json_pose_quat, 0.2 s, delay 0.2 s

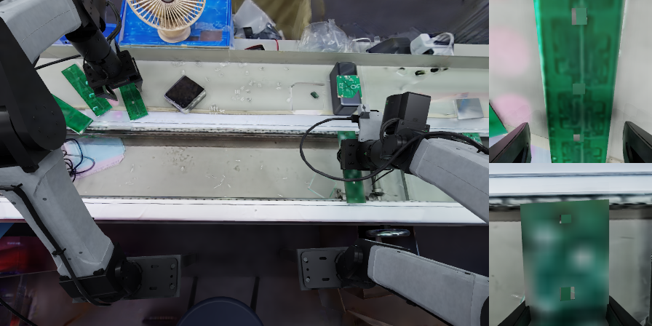R 252 -279 119, 32 0 -95, -5 -100 -2, 46. L 434 271 141, 2 1 -100, 38 -92 0, 61. Camera 57 5 682, 31 -4 -95, -4 -100 3
{"right": {"position": [0.252, -0.279, 0.119], "rotation": [0.004, -0.987, 0.027, -0.161], "gripper": 0.046}, "left": {"position": [0.434, 0.271, 0.141], "rotation": [0.001, -0.981, -0.195, -0.011], "gripper": 0.061}}

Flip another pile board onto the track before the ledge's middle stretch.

{"right": {"position": [0.253, -0.279, 0.113], "rotation": [0.003, -0.986, 0.027, -0.165], "gripper": 0.034}, "left": {"position": [0.430, 0.270, 0.125], "rotation": [-0.003, -0.981, -0.194, -0.004], "gripper": 0.062}}
